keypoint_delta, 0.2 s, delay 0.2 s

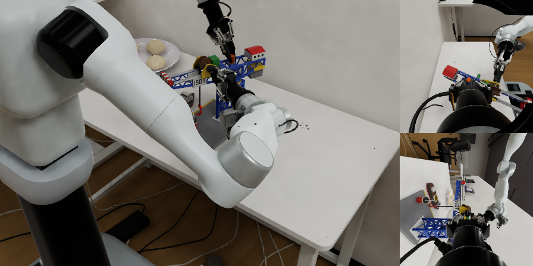R 34 673 1169, -44 -1 90, 0 -100 -1, 22. L 97 682 1259, 39 87 -31, -62 0 -78, 18. Camera 919, 0 61 79, 100 0 0

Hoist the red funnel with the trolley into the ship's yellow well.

R483499491499497499499506500 L500500500503500504497500497
